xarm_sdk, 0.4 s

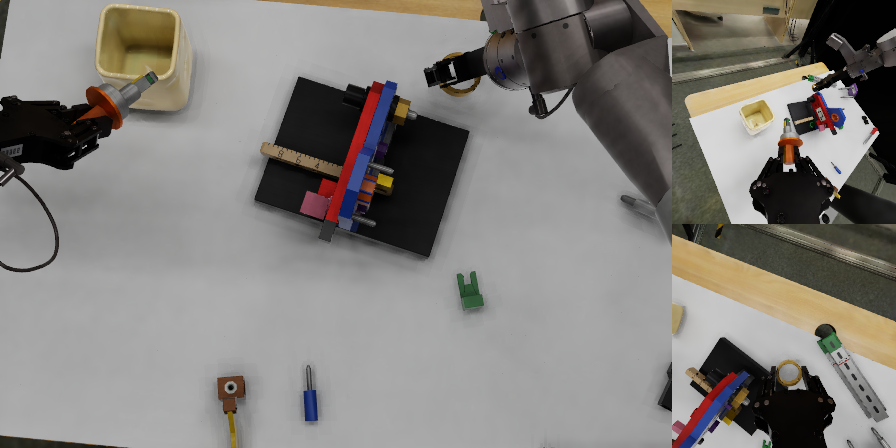R 539 -97 56, 21 23 -95, 40 -91 -13, 46. L 402 238 202, 45 -56 -70, -47 -81 35, 18. Camera 149 -7 1087, 20 2 -98, 10 -99 0
right.set_servo_cartesian([538.7, -96.6, 55.7, -172.0, -16.3, 21.6])
right.set_gripper_position(554)
left.set_servo_cartesian([402.4, 238.1, 201.5, 153.6, -38.7, -12.5])
left.set_gripper_position(218)

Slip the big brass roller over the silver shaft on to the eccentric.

right.set_servo_cartesian([501.8, -93.5, 106.1, -156.0, -16.9, 9.7])
right.set_gripper_position(0)
left.set_servo_cartesian([401.6, 236.1, 203.0, 154.4, -41.7, -15.5])
left.set_gripper_position(0)
